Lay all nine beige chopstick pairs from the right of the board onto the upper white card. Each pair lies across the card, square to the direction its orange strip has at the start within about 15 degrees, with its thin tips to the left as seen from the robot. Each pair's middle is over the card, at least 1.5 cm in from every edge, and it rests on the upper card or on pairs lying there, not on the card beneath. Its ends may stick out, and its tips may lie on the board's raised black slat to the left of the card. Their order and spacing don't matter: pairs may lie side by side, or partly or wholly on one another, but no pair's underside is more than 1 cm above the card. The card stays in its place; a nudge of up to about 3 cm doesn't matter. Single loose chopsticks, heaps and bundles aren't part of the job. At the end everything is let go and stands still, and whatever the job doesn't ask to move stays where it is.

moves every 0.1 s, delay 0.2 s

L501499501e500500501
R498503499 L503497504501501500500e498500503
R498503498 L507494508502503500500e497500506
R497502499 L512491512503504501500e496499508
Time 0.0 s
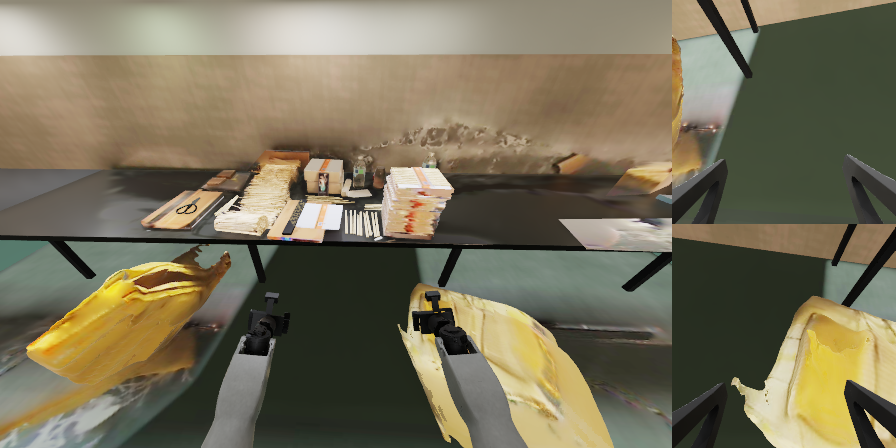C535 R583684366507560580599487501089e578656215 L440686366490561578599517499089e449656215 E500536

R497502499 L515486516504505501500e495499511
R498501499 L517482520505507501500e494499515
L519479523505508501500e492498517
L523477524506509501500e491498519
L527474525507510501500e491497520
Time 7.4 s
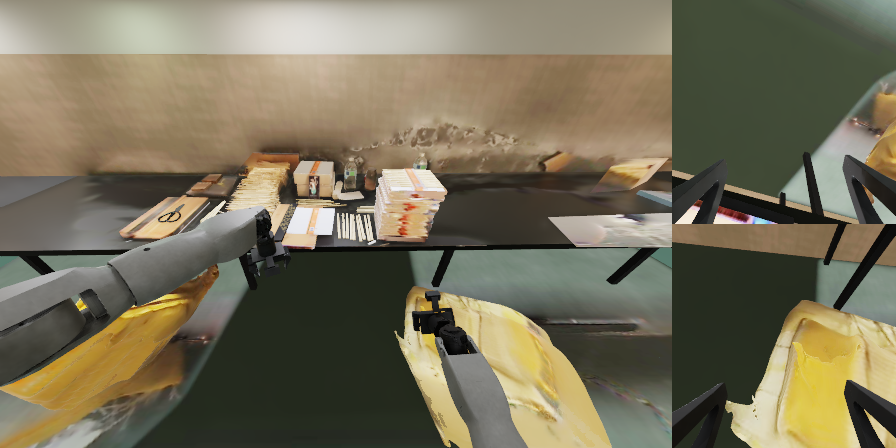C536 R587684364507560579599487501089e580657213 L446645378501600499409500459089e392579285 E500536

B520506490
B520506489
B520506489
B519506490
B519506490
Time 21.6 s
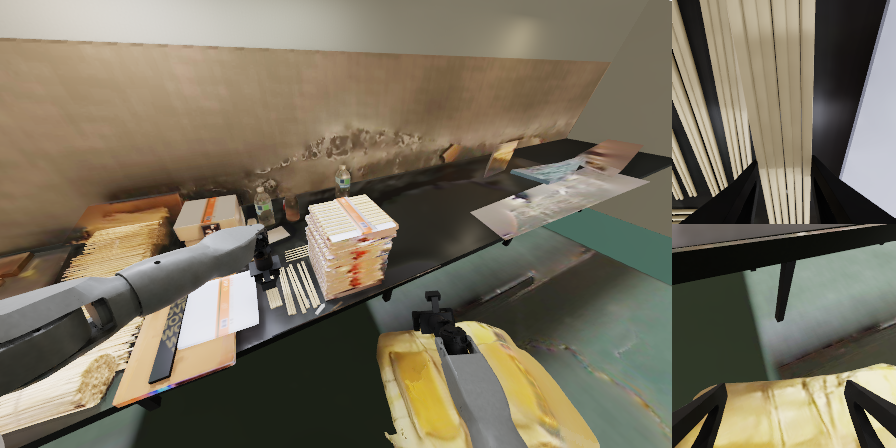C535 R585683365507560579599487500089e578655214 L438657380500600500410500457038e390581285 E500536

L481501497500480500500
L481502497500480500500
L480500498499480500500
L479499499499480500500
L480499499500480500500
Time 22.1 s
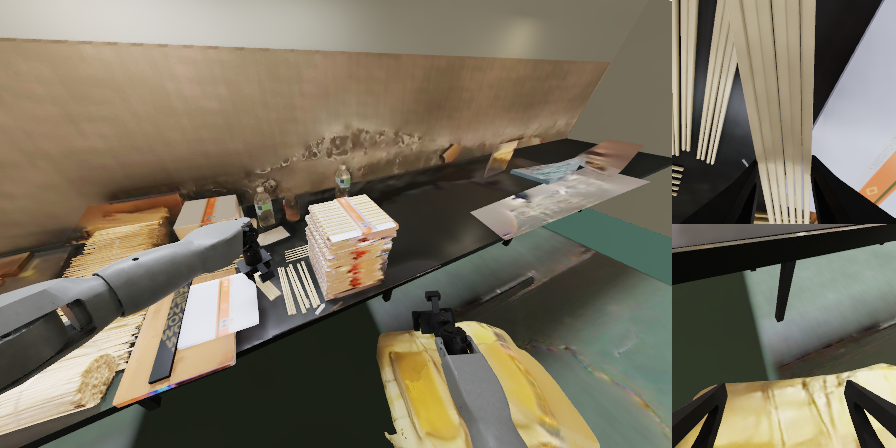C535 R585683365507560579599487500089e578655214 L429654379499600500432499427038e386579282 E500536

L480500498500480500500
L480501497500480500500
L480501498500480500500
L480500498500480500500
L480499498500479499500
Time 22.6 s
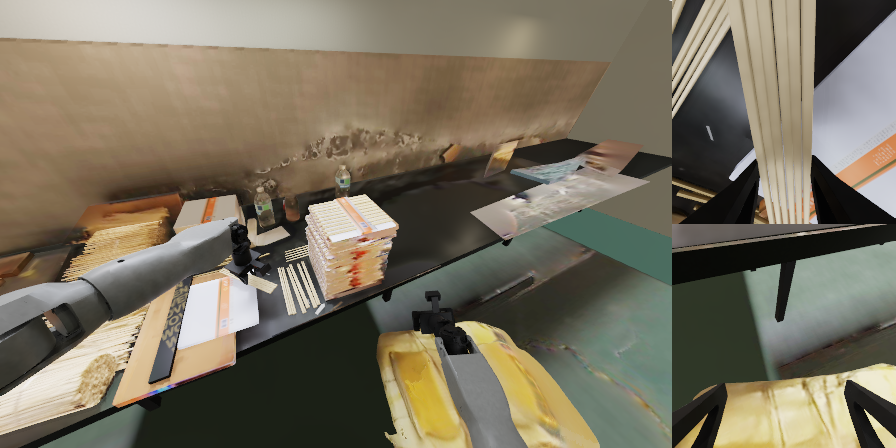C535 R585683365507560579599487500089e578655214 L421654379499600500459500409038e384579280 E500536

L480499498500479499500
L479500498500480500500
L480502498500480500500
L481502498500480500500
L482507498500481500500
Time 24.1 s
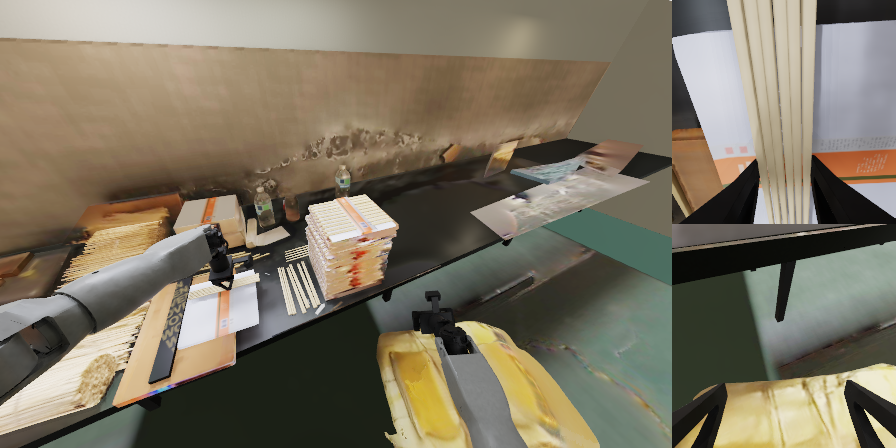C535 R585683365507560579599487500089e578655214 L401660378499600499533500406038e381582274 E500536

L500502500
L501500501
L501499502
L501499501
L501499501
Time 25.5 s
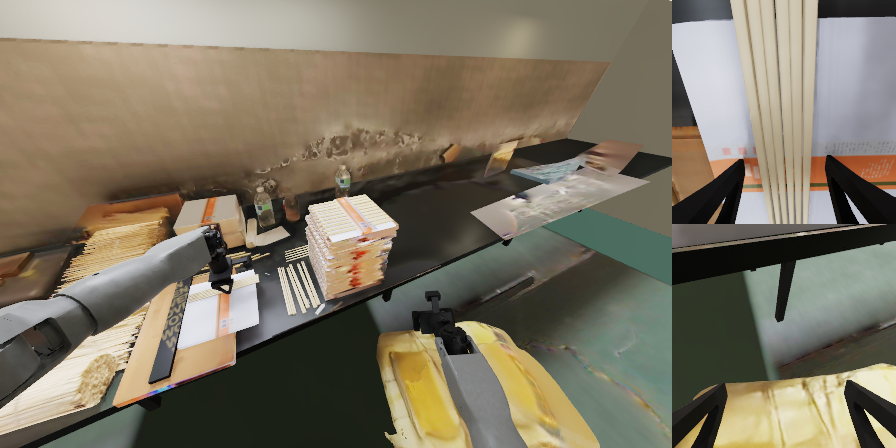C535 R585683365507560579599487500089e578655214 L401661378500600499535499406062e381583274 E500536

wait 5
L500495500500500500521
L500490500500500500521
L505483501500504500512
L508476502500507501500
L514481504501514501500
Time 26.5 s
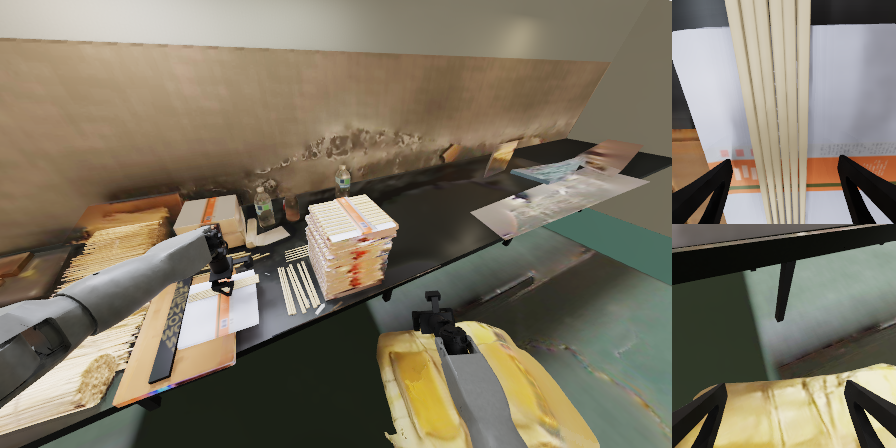C535 R585683365507560579599487500089e578655214 L403659377501600498534498406082e381582275 E500536

L520490505501519500500
L524498503500520500500
L528502502499520501500
L531501504499521501500
L530500505500521500500
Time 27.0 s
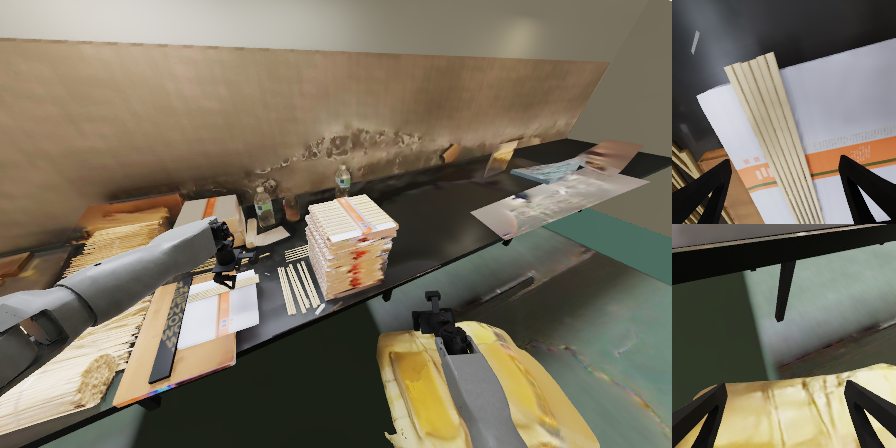C535 R585683365507560579599487500089e578655214 L412654379500600499505499400082e382579277 E500536

L528497506501521500500
L526498505500521500500
L527500504500520501500
L528500504500520501500
L529499505500521500500
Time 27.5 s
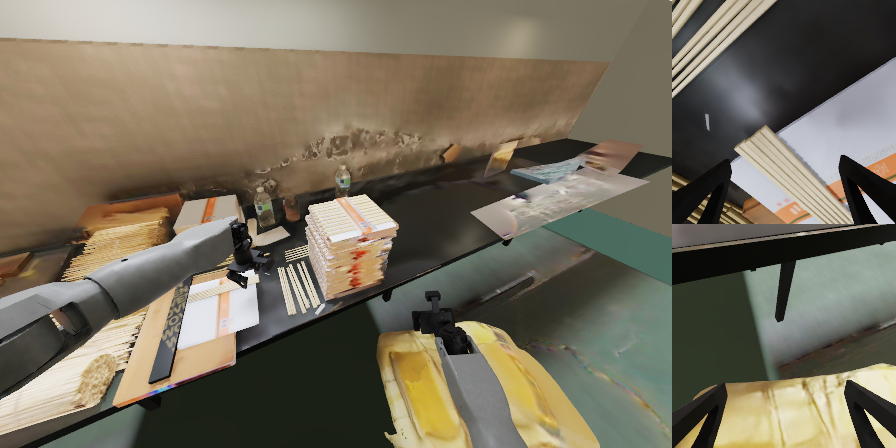C535 R585683365507560579599487500089e578655214 L424654381501600499471499404082e386580281 E500536

L528499505500521500500
L527499505500521501500
L527500505500521501500
L528500505501521500500
L528499505501520500500
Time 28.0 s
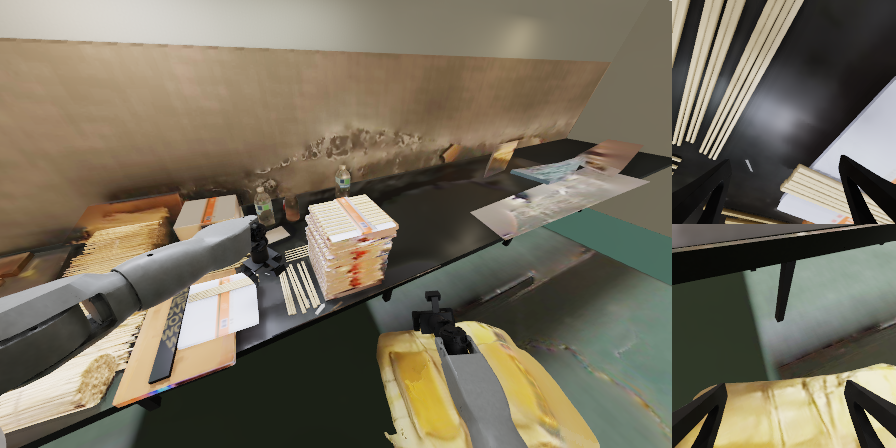C535 R585683365507560579599487500089e578655214 L439654382500600499435499424082e392580287 E500536

L526505504500520501500
L527511505500521501500
L526518504500518500500
L520521503500514500500
L512518502500510501500
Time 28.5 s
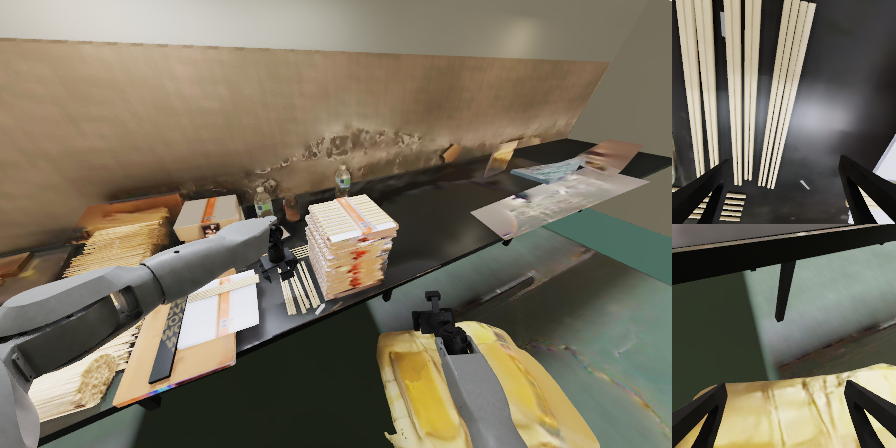C535 R585683365507560579599487500089e578655214 L451657385501600500414500448082e398581292 E500536

L505518499499505501500
L502517499
L499515500500502501500
L499513499
L501510499
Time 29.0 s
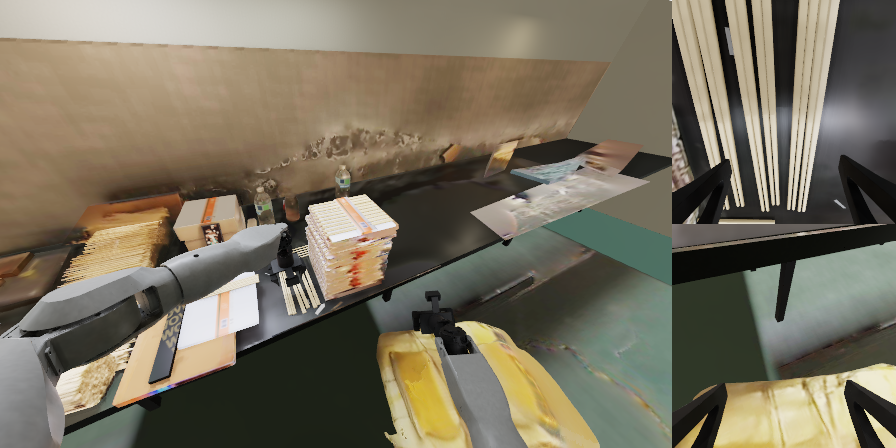C535 R585683365507560579599487500089e578655214 L456664386501600500409501459082e403584295 E500536

L501509499
L499509499
L499510499
L499509499
L500506499
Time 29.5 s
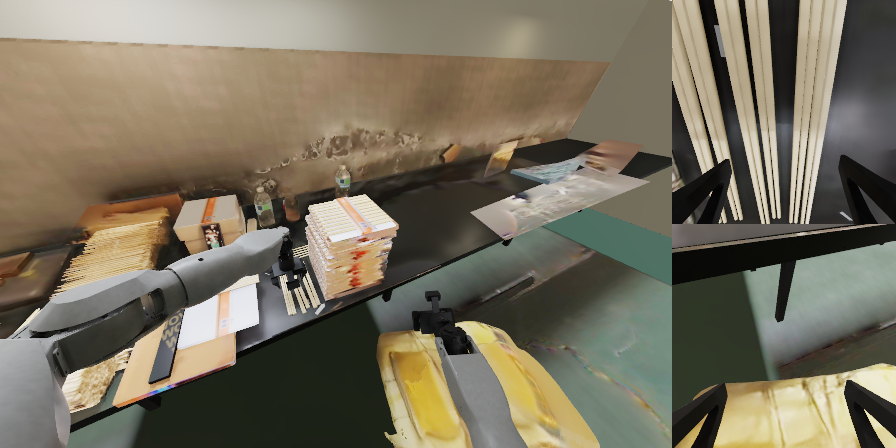C535 R585683365507560579599487500089e578655214 L456668386501600500408501460082e404586295 E500536

L500503499
L499502500
L499502500
hold
hold
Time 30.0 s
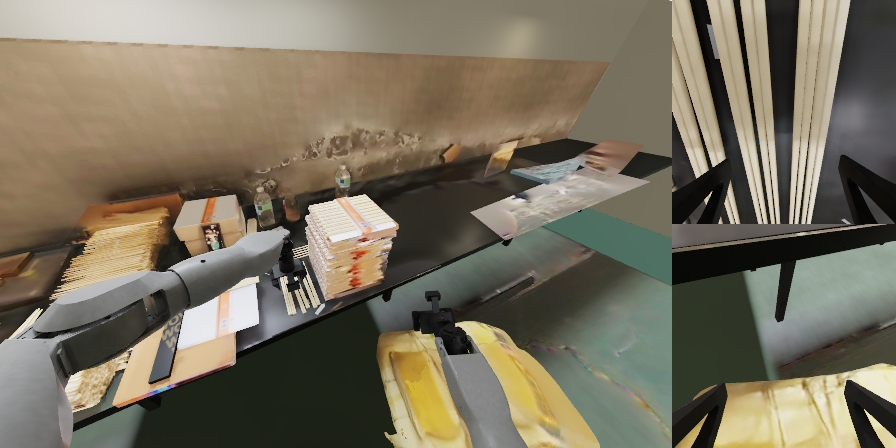C535 R585683365507560579599487500089e578655214 L456670386500600500408500460082e405587295 E500536

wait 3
L499504499
L499507499
L499508499
L500506499
L500505500
L500506501
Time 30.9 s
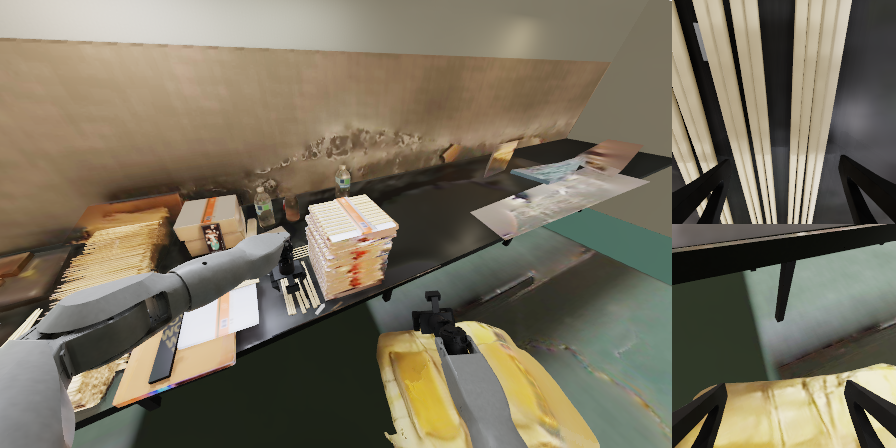C535 R585683365507560579599487500089e578655214 L455672386500600500408500460082e405587295 E500536

L500507500
L500505499
hold
hold
hold
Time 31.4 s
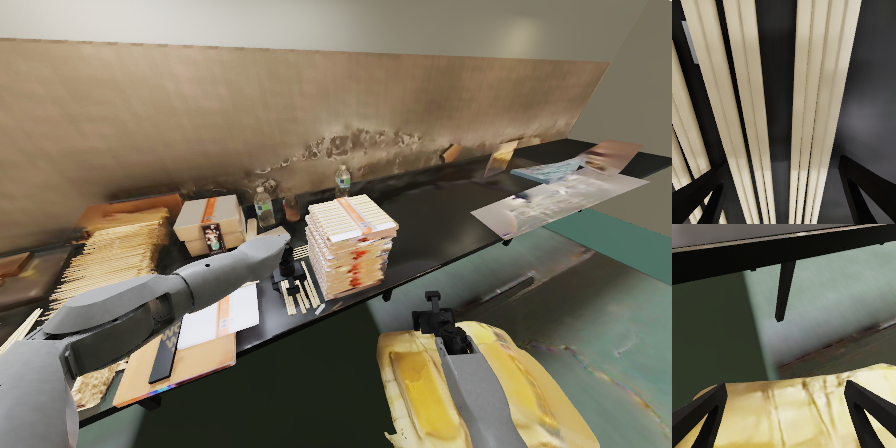C535 R585683365507560579599487500089e578655214 L456675386500600500408500460082e406588295 E500536

L500500500500500500495
L500500500500500500495
L500499500500500500490
L500500500500500500490
L500500500500500500490
L500500500500500500490
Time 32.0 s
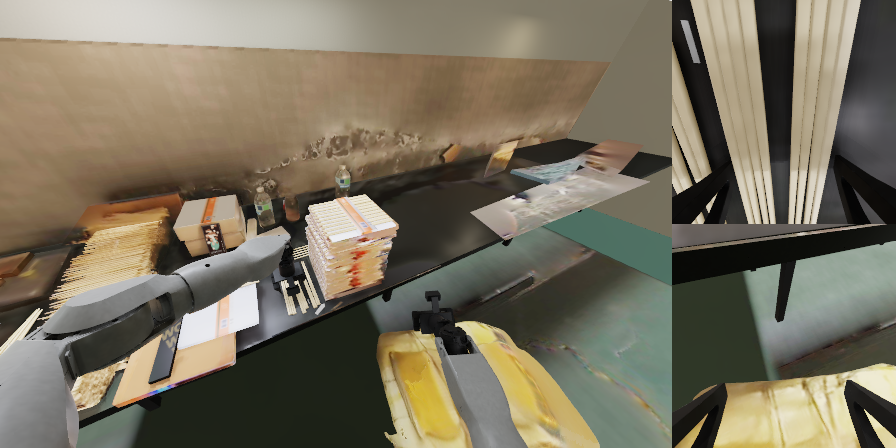C535 R585683365507560579599487500089e578655214 L456675386500600500408500460072e406588295 E500536

L500500500500500500490
L500500500500500500490
L500500500500500500490
L500500500500500500490
L500500500500500500490
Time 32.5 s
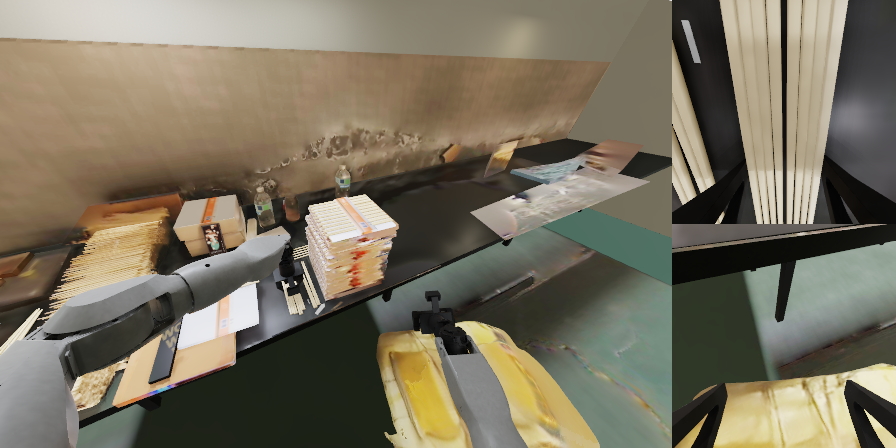C535 R585683365507560579599487500089e578655214 L456675386500600500408500460053e406588295 E500536

L500499500500500500490
L500500500500500500495
L500500500500500500495
L500500500500500500495
L500500500500500500505
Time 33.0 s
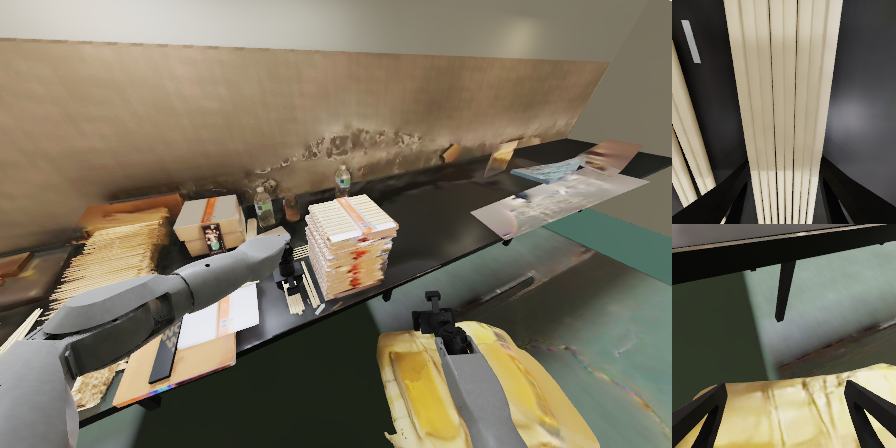C535 R585683365507560579599487500089e578655214 L456675386500600500408500460050e405588295 E500536

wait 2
L499490500
L499481500500499500500
L493466497500493500500
L485451498501488500500
L477451497502484499500
L472459494502481500500
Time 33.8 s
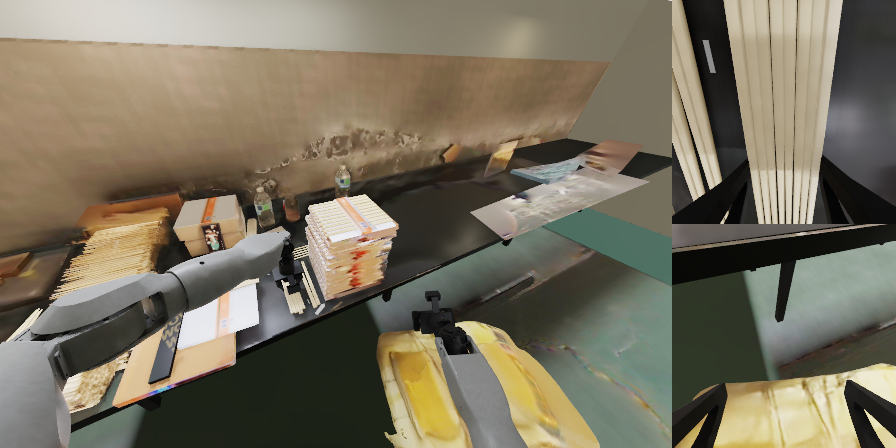C535 R585683365507560579599487500089e578655214 L455668383499600498410498456050e403586293 E500536

L470480489500480500500
L472494488499480500500
L474502487499480500500
L476502487500480500500
L476500488500480500500
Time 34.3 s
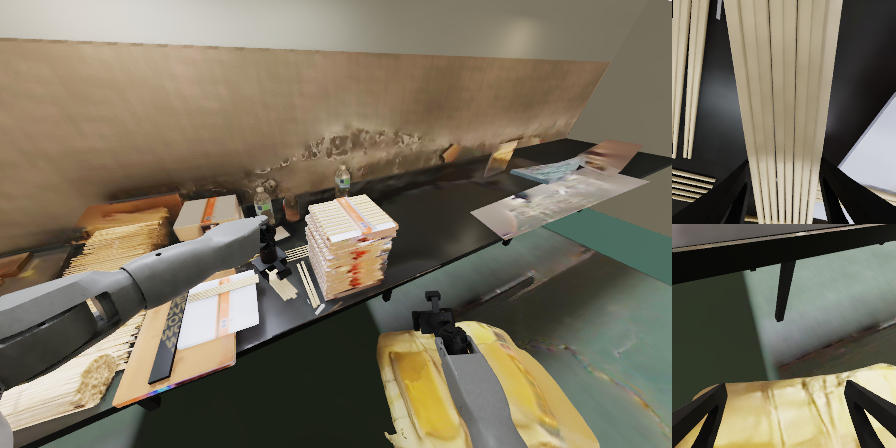C535 R585683365507560579599487500089e578655214 L443653380499600500430500428051e392580287 E500536

L474499489500480500500
L474499488500480500500
L475500488500480500500
L474501488499480499500
L474501488499480499500
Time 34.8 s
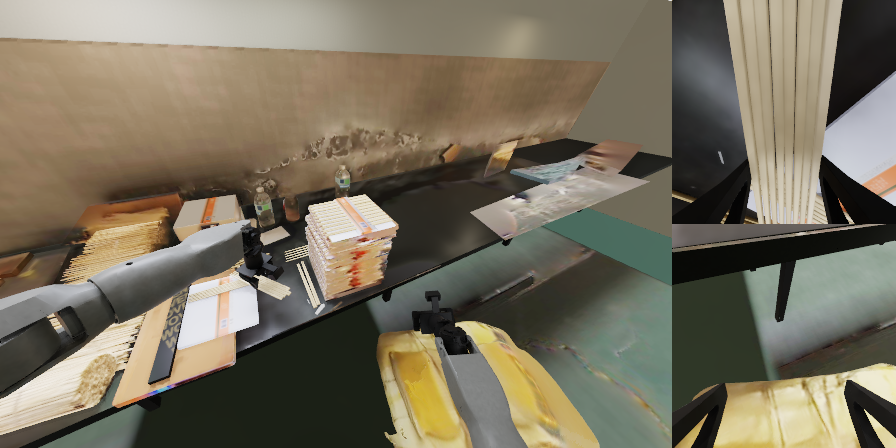C535 R585683365507560579599487500089e578655214 L432653375499600500460500408051e384580280 E500536

L474500488500480500500
L474500488500480500500
L475500488500480500500
L474502489500480500500
L476506489500482500500
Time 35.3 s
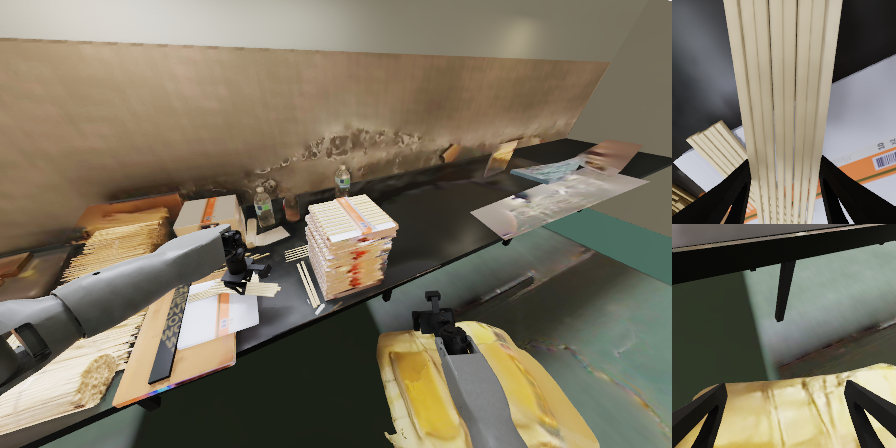C535 R585683365507560579599487500089e578655214 L420654369500600499495499400051e378579272 E500536

L479509490500484500500
L484509491500488500500
L489509493500490500500
L491507495500492500500
L492506496500494499500
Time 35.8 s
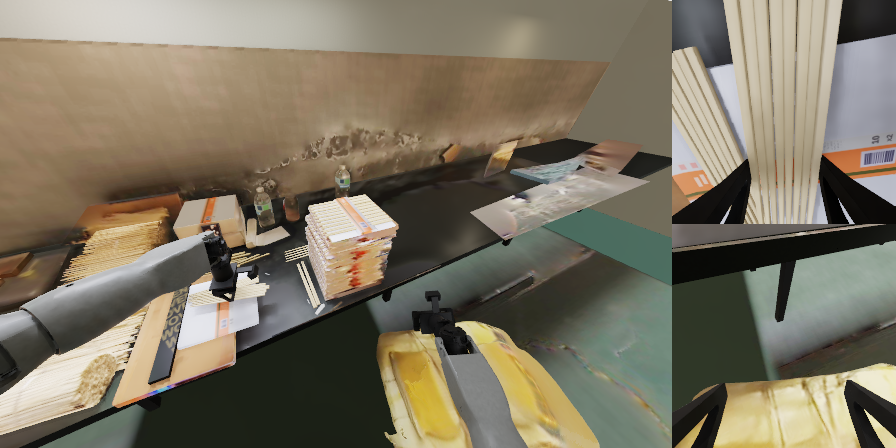C535 R585683365507560579599487500089e578655214 L410657365499600500522500403051e374579266 E500536

L492505497500494499500
L492504497500494500500
L494503498500496500500
L496504498500497500500
L496505499
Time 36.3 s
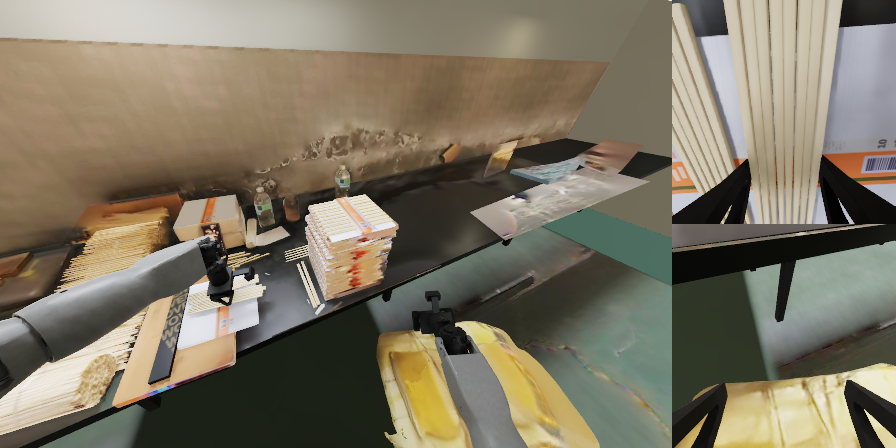C535 R585683365507560579599487500089e578655214 L407660363500600500532500405051e374580264 E500536

L497504499500498500500
L498502499
hold
hold
L499498501
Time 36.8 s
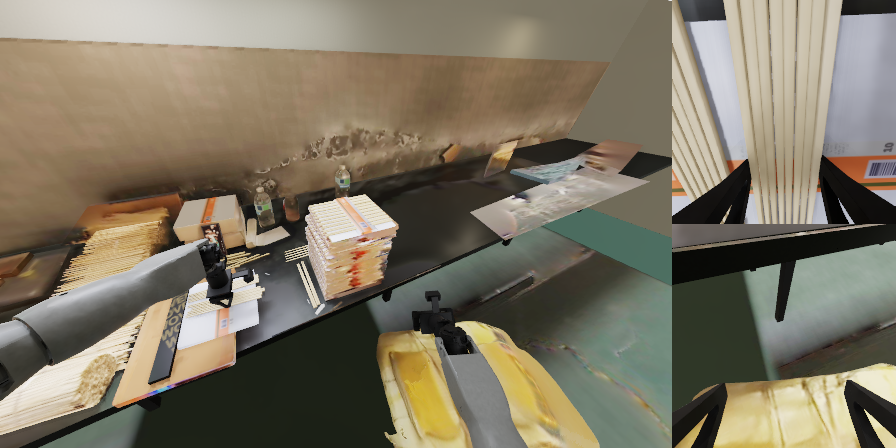C535 R585683365507560579599487500089e578655214 L406662363500600500534500406051e373581264 E500536

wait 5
L500500500500500500514
L500500500500500500513
L500501500500500500509
hold
hold
hold
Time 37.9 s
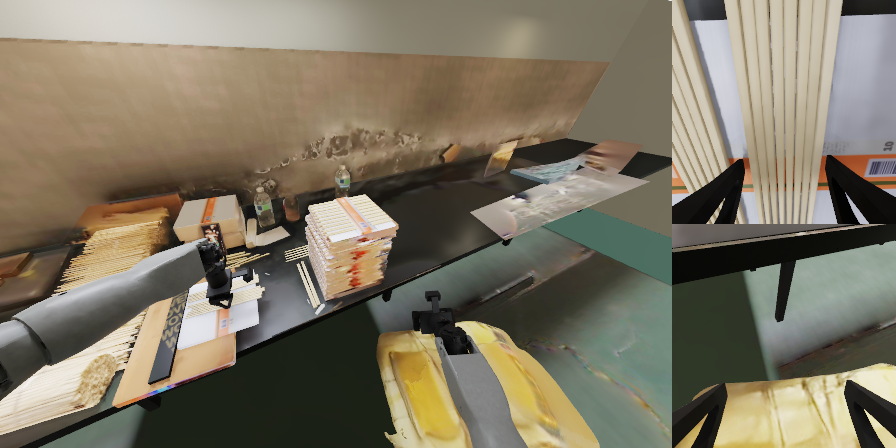C535 R585683365507560579599487500089e578655214 L406661363500600500534500406062e373581264 E500536

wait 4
L500495500
L500489500
L504483502500503500500
L508477505500507500500
L517482511501513500500
L524490515502518500500
L530498514501520500500
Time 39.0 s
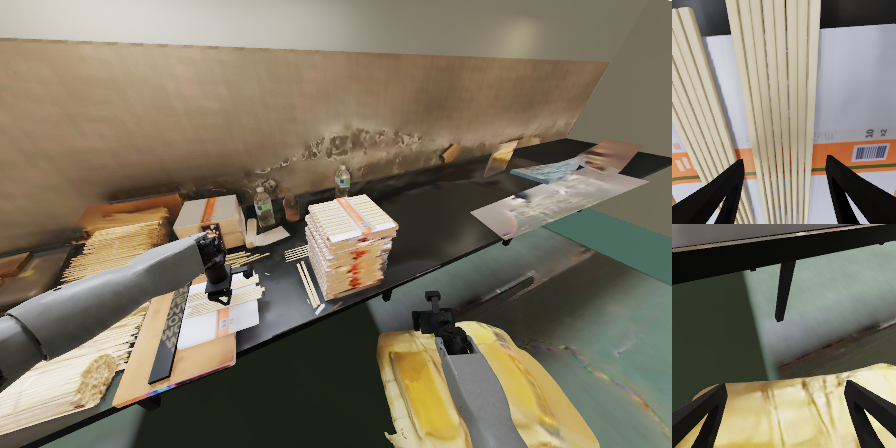C535 R585683365507560579599487500089e578655214 L408655364501600499529499404062e373579265 E500536

L533500514500520500500
L532500514500520500500
L529500515501520500500
L529498516501520500500
L529498516501519500500
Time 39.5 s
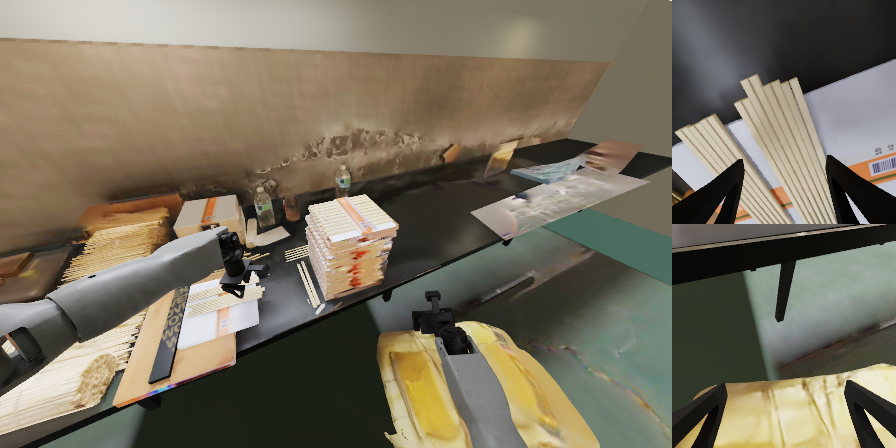C535 R585683365507560579599487500089e578655214 L421655370501600500495500400062e379580272 E500536

L530499515501519500500
L530499514501520500500
L529499514501520500500
L529499515501520500500
L529499515501520501500
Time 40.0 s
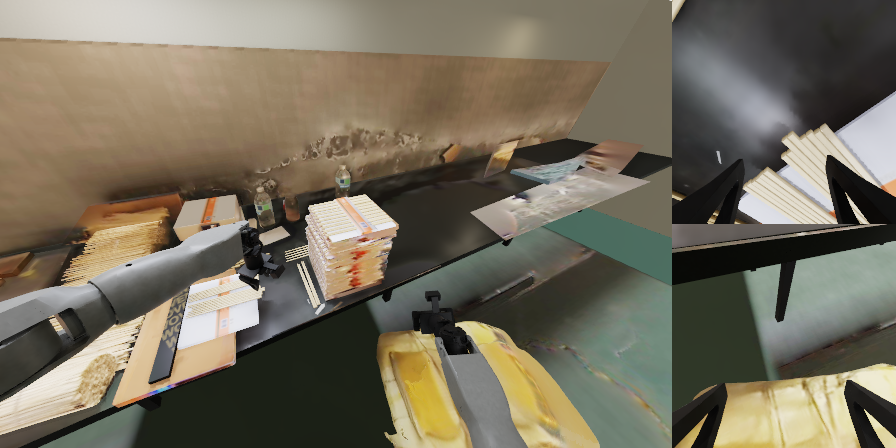C535 R585683365507560579599487500089e578655214 L435654377503600501461502408062e386581281 E500536

L530499515501520501500
L531499515501520500500
L530499516501519500500
L529499515501519500500
L530499515501520500500
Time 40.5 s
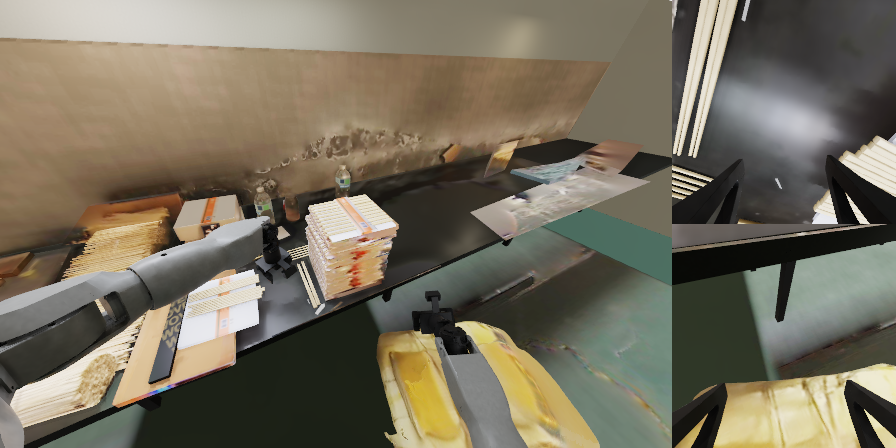C535 R585683365507560579599487500089e578655214 L450655384503600501429503429062e396581290 E500536

L530504515501520500500
L530509515501520500500
L526517512500517501500
L521520509500513501500
L516517506500510500500
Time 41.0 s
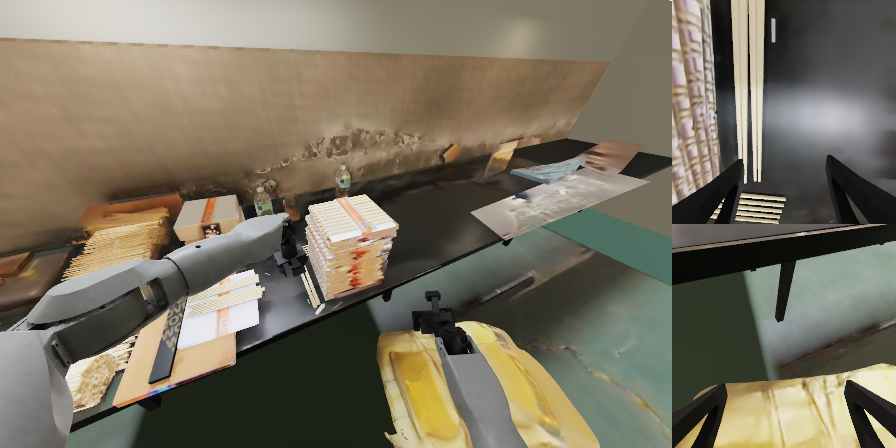C535 R585683365507560579599487500089e578655214 L462657391505600501411505455062e406582297 E500536

L509515503500506500500
L503516501
L500515500
L501513499
L502510499500502501500
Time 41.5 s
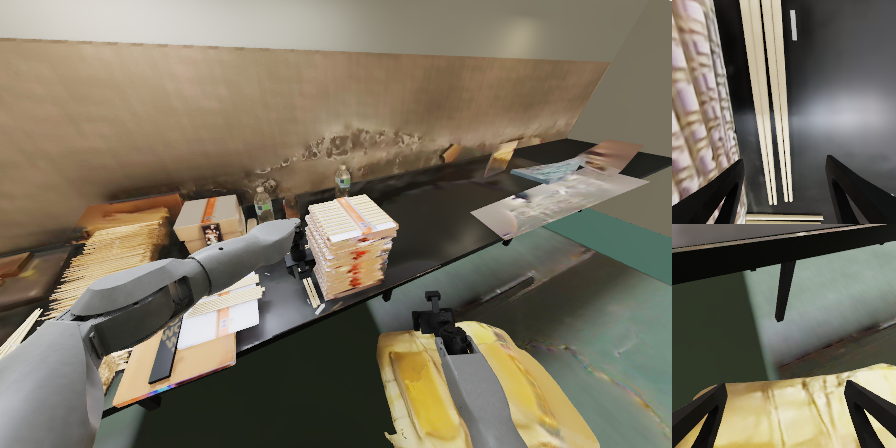C535 R585683365507560579599487500089e578655214 L467664394505600501406506465062e413585301 E500536

L503509499
L501508500
L500509500
L500508499
L501506498
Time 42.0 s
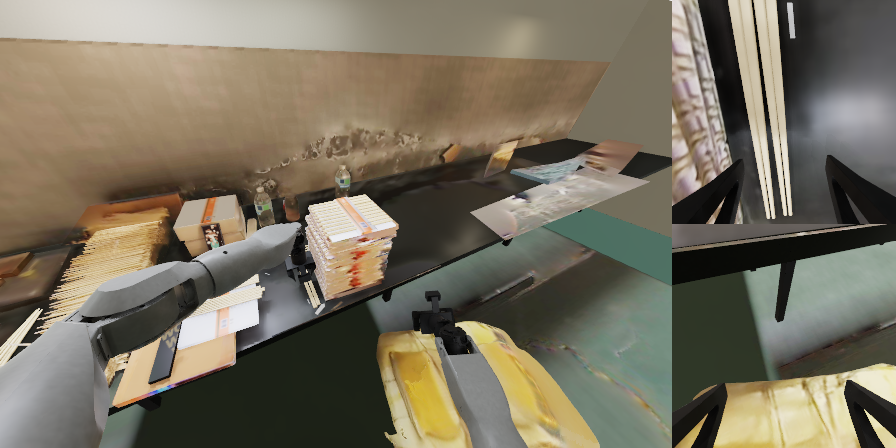C535 R585683365507560579599487500089e578655214 L467668394505600501406505466062e415587301 E500536

L501503499
hold
hold
hold
L502504500
L502507500
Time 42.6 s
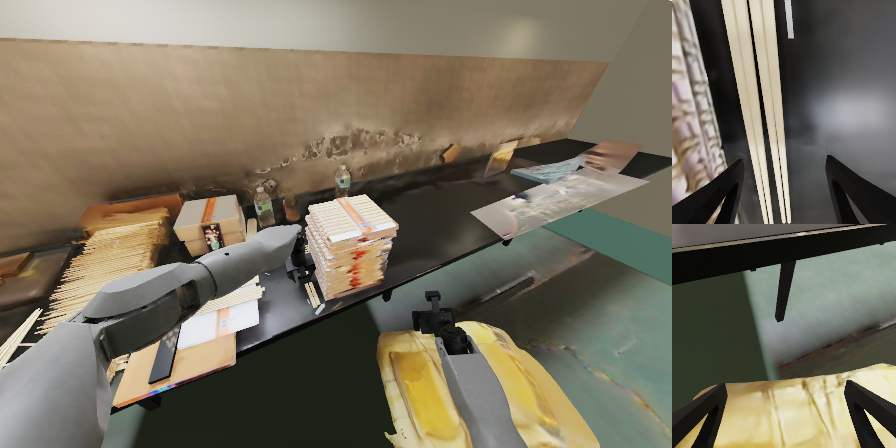C535 R585683365507560579599487500089e578655214 L467670394505600501406505466062e415588301 E500536

L503509499
L502507499
L501507499
L500507500
L499508500
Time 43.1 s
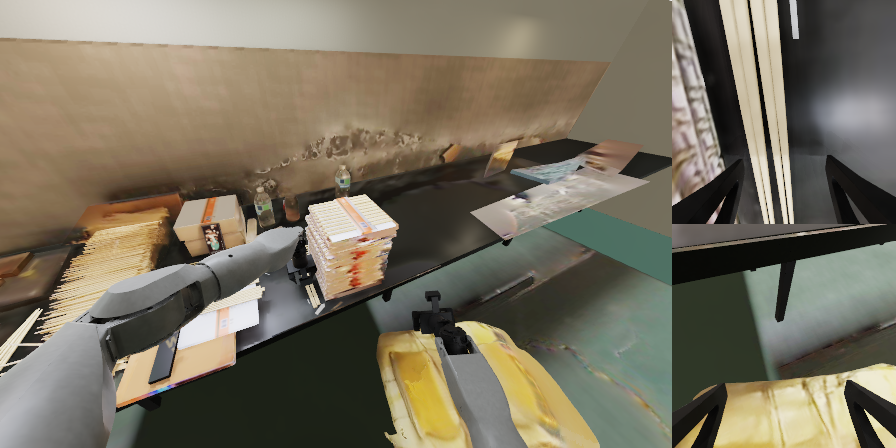C535 R585683365507560579599487500089e578655214 L468672394505600501406505466062e417589301 E500536

L500506499
L500503499
hold
hold
hold
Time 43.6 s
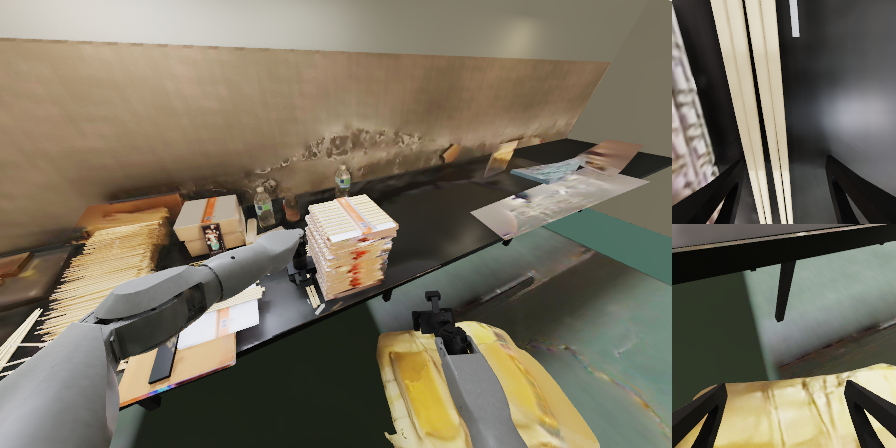C535 R585683365507560579599487500089e578655214 L468674394504600501406505466062e417589301 E500536

L500500500500500500495
L500500500500500500495
L500500499500500500490
L500500499500500500490
L500500500500500500490
L500500500500500500490
L500500500500500500490
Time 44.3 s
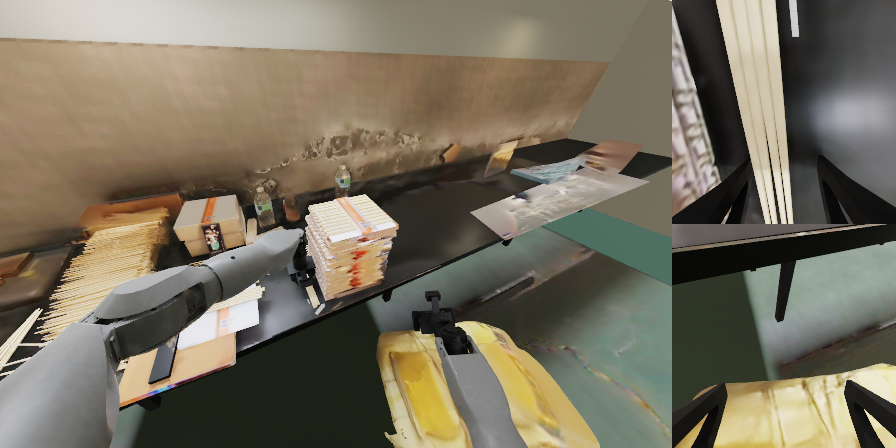C535 R585683365507560579599487500089e578655214 L468674394504600501406505466048e418589301 E500536

L500500500500500500490
L499500500500500500490
L500500500500500500490
L500500500500500500490
L500500500500500500490
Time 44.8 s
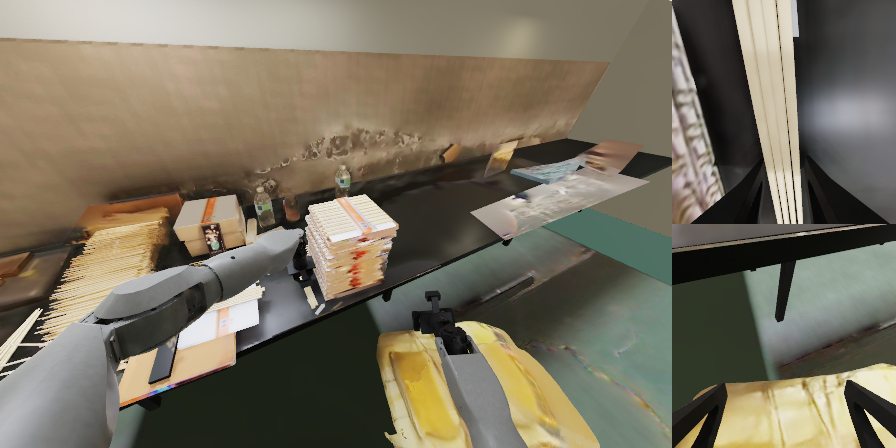C535 R585683365507560579599487500089e578655214 L468674394504600501406505466027e418589301 E500536

L499500500500500500490
L500500500500500500495
L500500500500500500495
L500500500500500500495
L500500500500500500505
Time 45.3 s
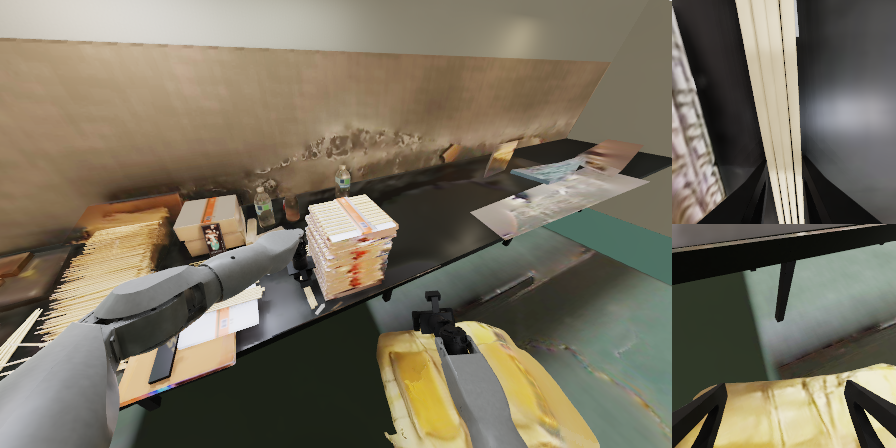C535 R585683365507560579599487500089e578655214 L468674394504600501406505466026e417589301 E500536

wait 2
L496491497500497500500
L492481494500494500500
L483466488500488499500
L472455486500483500500
L466454485500480500500
L466460484501480500500
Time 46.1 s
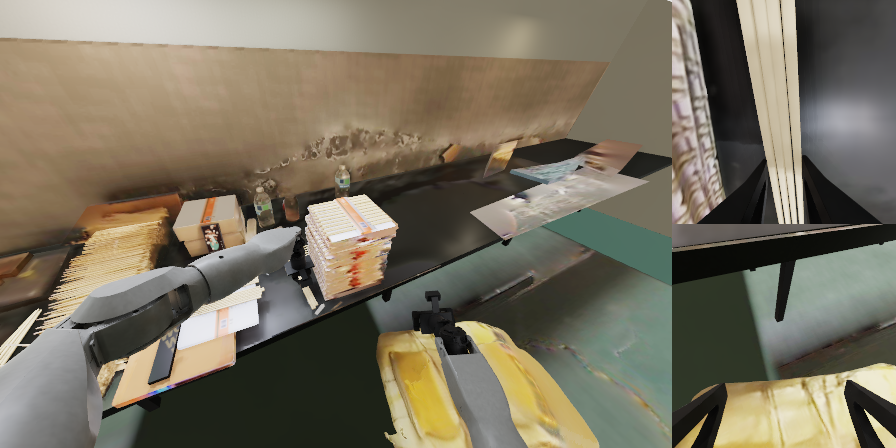C535 R585683365507560579599487500089e578655214 L464665388504600500411503454026e409587297 E500536

L469479480500480500500
L471494479499481500500
L470502478498481501500
L471503477498480500500
L473501478499480500500
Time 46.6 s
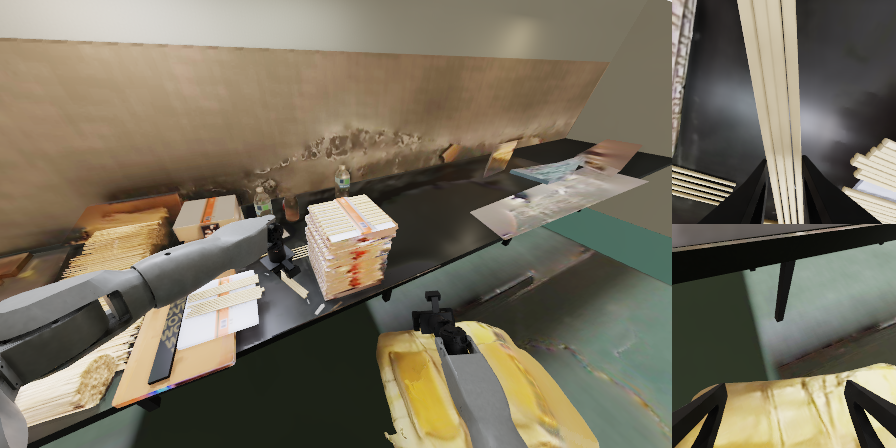C535 R585683365507560579599487500089e578655214 L450653382502600503431503427026e394581288 E500536

L470499479500480500500
L470499478499480500500
L471500477499480500500
L471501478499481500500
L472501478499481500500
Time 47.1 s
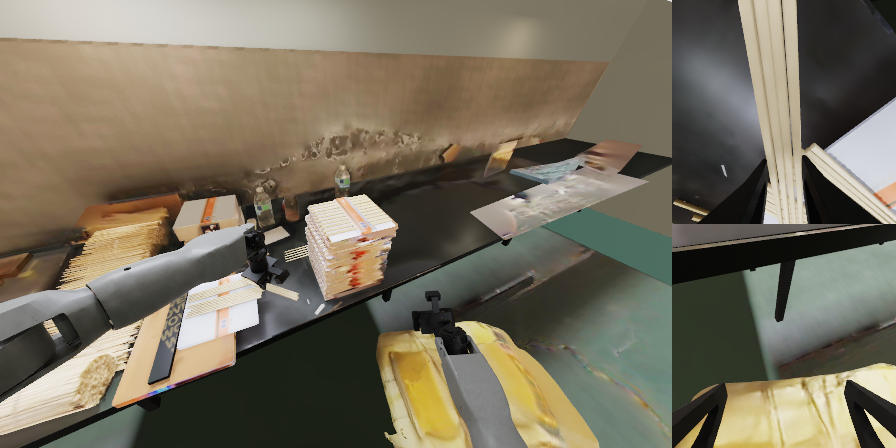C535 R585683365507560579599487500089e578655214 L437654371501600502461502408026e383580278 E500536

L471500479499480500500
L471500479499480500500
L471501479499480500500
L471501478499480500500
L474505479499482500500
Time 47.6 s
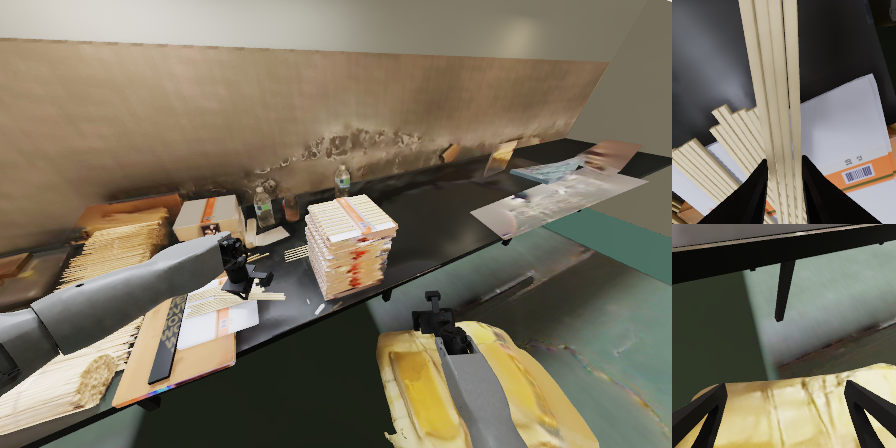C535 R585683365507560579599487500089e578655214 L424654361500600501495501400026e374579267 E500536

L477508482500485500500
L482509485500488500500
L487508487499490500500
L490506491499492500500
L492505494500494499500
